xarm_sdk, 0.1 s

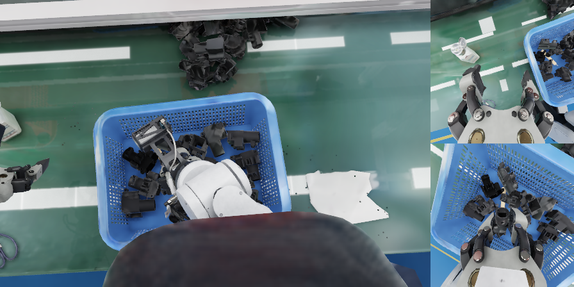R 353 88 128, 37 35 -86, 55 -83 -10, 28. L 364 363 216, 64 -18 -75, -27 -96 0, 82. Camera 178 8 1004, 24 -1 -97, -5 -100 0
right.set_servo_cartesian([352.5, 88.2, 128.1, -173.3, -29.9, 30.0])
right.set_gripper_position(200)
left.set_servo_cartesian([363.6, 362.9, 215.8, -179.9, -41.6, -15.9])
left.set_gripper_position(576)

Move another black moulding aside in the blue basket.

right.set_servo_cartesian([356.6, 84.9, 136.1, -172.4, -31.2, 30.0])
right.set_gripper_position(0)
left.set_servo_cartesian([363.8, 362.8, 216.0, -180.0, -41.6, -15.9])
left.set_gripper_position(588)
